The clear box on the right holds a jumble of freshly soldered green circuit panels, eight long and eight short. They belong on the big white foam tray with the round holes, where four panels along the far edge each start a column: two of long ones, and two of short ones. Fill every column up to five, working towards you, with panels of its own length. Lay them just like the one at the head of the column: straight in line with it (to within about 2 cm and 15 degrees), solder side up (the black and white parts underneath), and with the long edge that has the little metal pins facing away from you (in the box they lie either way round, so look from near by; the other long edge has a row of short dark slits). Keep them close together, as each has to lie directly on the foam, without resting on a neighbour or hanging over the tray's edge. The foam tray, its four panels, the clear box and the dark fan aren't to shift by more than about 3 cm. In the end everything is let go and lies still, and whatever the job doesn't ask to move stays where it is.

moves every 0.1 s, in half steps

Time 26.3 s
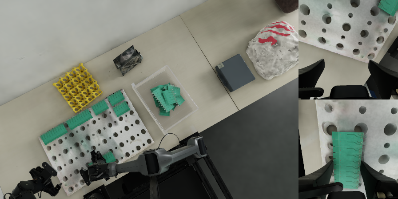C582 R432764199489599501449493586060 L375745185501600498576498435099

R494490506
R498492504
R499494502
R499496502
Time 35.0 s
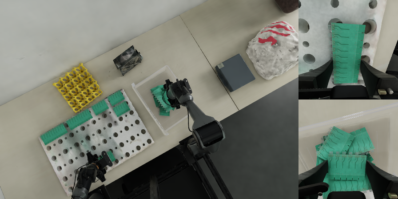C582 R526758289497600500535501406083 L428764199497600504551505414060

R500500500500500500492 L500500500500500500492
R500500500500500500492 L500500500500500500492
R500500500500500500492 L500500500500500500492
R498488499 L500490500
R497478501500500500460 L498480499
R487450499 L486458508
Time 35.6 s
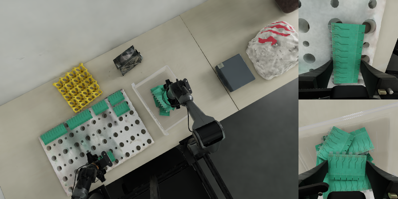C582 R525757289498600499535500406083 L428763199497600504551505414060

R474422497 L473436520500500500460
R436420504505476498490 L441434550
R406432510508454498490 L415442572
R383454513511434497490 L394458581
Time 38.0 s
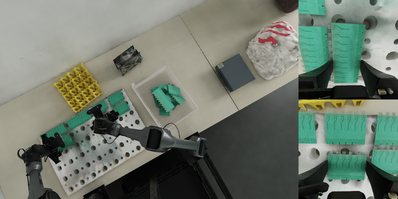C582 R435764259491598520586498551083 L371763221498600504551505414059

R486494508
R487494507
R490494506
R490494506
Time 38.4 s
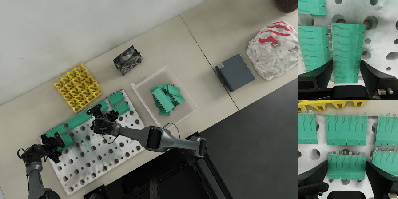C582 R435764259490598520586498551083 L371763221498600504551505414059

R490494506
R493494505
R494494503
R495494502
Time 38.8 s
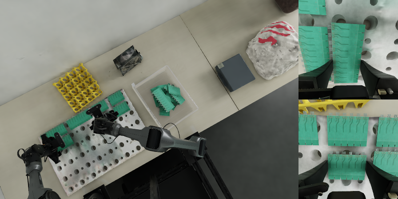C582 R434764259489597520586499551083 L371763221498600504551505414059

R496494503
R497494501
R499496502
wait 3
L495504497500498500490
L489508494
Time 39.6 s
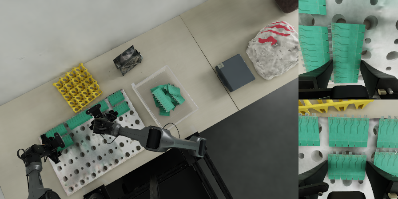C582 R434764259488597520586500551083 L370762221498600505551505414059

R500500504497498501490 L491508495
R497502510496498500490 L495510497
R497500510 L498510499
R502502505 L501508498
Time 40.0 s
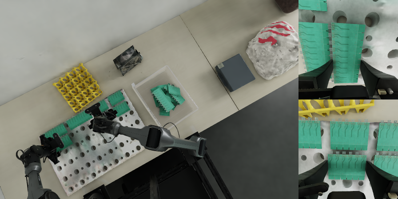C582 R432763261487597520585501552083 L369762221497600505551506414059

R507506499 L501510498
R506508497 L501510498
R506508497495500497514 L501508498496500498514
R506508497495500497510 L502506496496498498507
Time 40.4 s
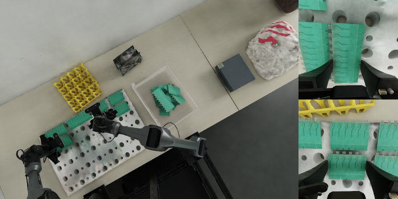C582 R432763261487597519585502552088 L369763221498600505551505414064

R505506498496500498507
R504506500
R504504500
R504504500
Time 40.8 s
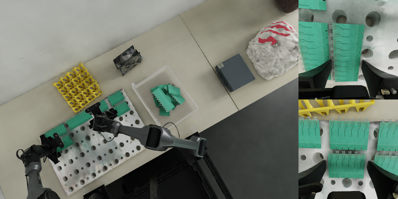C582 R433763261487598518585502552092 L369763221498600505552505414066

R504504500
R504488500 L501484498
R506472501 L502468496
R526454514498500499500 L504448468498496499500
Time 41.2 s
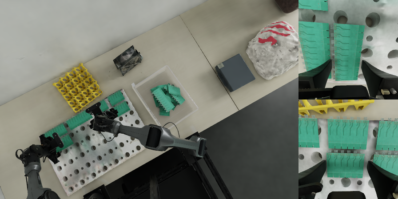C582 R434763261488598517585501552092 L369761221498600504552505415066

R542434528498500499500 L505434441497490501500
R570434555492498498500 L510432398496480500500
R592446573489496496500 L519440366493470496500
R609458580483496498495 L530454359491466495508
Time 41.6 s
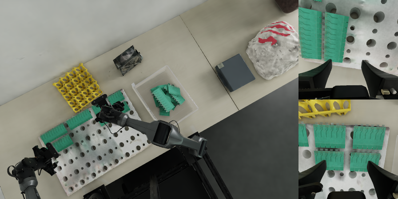C582 R446754270491599512585502553091 L370750206498600503563504422068

R617464578482494499495 L536464364491468495508
R619466566480492503492 L538476389491472495513
R620464557481492506494 L538482407493476496509
R623464547481492510492 L532488433495482497500
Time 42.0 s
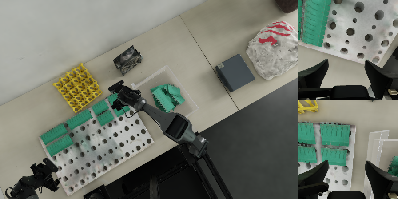C582 R467750282490600500584508554081 L375746188500600500575500434082

R626464540481492514495 L525492450496488498500
R628464529484492521500 L516496470496494498500
R630466521487492525500 L511498483
R627470510491494529500 L509500489
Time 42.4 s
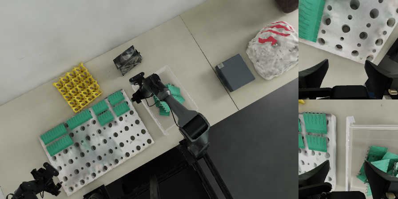C582 R490745287480597489581523554078 L377745185500600499577500437082

R623474504493494533500 L508500490
R608484498500496534500 L508500490
R594492495505496532500 L508500490
R573504497509498525500 L507500492
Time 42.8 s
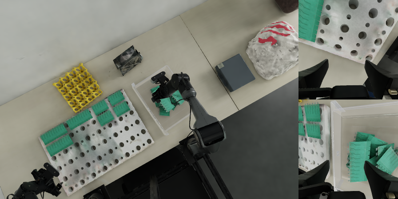C582 R510743286464592484575538554078 L378745184500600499577499437082

R557514500509500521500 L503500495
R538518505508500514500
R524516506507500508500
R510508508507500504500
